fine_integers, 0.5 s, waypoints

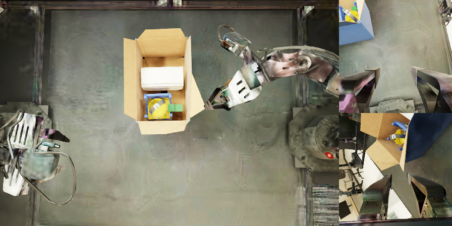R 76 -100 233, -26 67 -70, 44 -57 -70, 28. L -43 235 259, -8 -47 -88, -99 17 -1, 49. Camera -11 -10 848, 10 1 -99, 1 -100 -1
7590,-9988,23313,-22515,-6676,760,2807,-4341,23488,25899,17581,-20937,4482,4948

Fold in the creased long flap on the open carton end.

7626,-10506,22200,-22383,-5525,863,2756,-4337,23499,25879,17582,-20937,4482,5028
